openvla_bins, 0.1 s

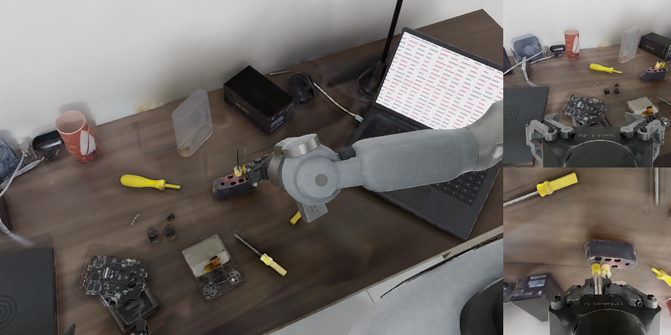R -3 -4 1046, -35 -4 94, -85 44 -30, 11. L -229 239 794, -14 -36 92, 98 -15 9, 102. Camera 971, 0 -53 -85

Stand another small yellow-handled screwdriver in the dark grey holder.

139 133 126 105 126 146 41 128 128 128 128 128 128 255
